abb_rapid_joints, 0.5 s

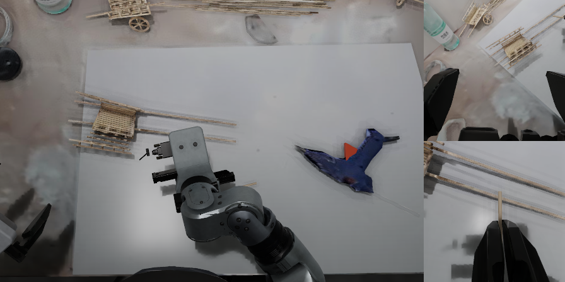R joints -38 -5 30 -16 81 62 -78, 262 9 51, 59 15 -79, 24 -97 -1, 2. L joints 23 33 60 -53 -22 36 -66, 185 230 182, 78 -41 -48, -60 -72 -35, 81. Camera 150 6 876, 16 -4 -99, 4 -100 5
T_ROB_R: MoveAbsJ [-38.4,-5.1,30.2,-15.9,81.0,62.3,-77.7], vmax, fine, tool0;
T_ROB_R: g_MoveTo 2.1;
T_ROB_L: MoveAbsJ [22.7,33.2,60.2,-52.6,-22.4,35.8,-66.0], vmax, fine, tool0;
T_ROB_L: g_MoveTo 81.4;

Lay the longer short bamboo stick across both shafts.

T_ROB_R: MoveAbsJ [-39.3,-7.2,25.9,-13.7,80.3,60.2,-75.5], vmax, fine, tool0;
T_ROB_R: g_MoveTo 0.0;
T_ROB_L: g_MoveTo 81.8;
